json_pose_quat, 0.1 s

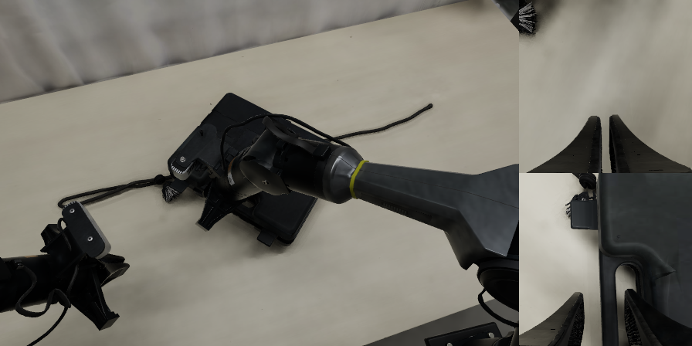R 348 36 103, 32 31 -89, 73 -69 2, 28. L 251 207 112, 23 -44 -87, -88 -48 1, 6. Camera 80 27 656, 45 -10 -89, -22 -98 0
{"right": {"position": [0.348, 0.036, 0.103], "rotation": [0.082, -0.893, -0.387, -0.215], "gripper": 0.028}, "left": {"position": [0.251, 0.207, 0.112], "rotation": [0.134, 0.832, -0.493, 0.215], "gripper": 0.006}}

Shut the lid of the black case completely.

{"right": {"position": [0.347, 0.036, 0.094], "rotation": [0.083, -0.893, -0.387, -0.214]}, "left": {"position": [0.249, 0.207, 0.112], "rotation": [0.135, 0.833, -0.492, 0.215], "gripper": 0.005}}
